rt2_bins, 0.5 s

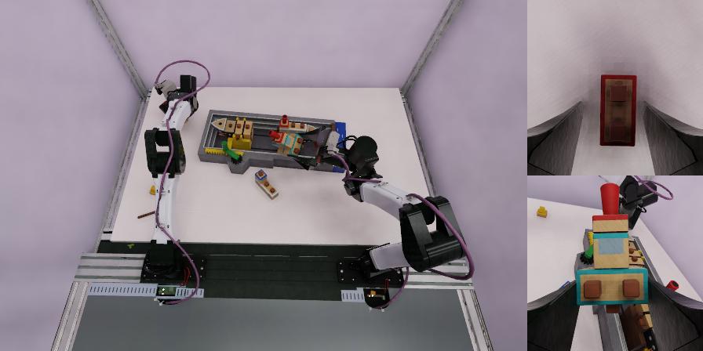R 318 -65 234, 31 95 9, 88 -32 36, 63. L 607 392 19, 44 62 -65, 80 -59 -1, 61. Camera -168 6 935, 48 2 -88, 2 -100 -2

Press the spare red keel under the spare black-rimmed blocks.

0 128 128 128 128 128 128 190 128 128 128 127 128 127 75
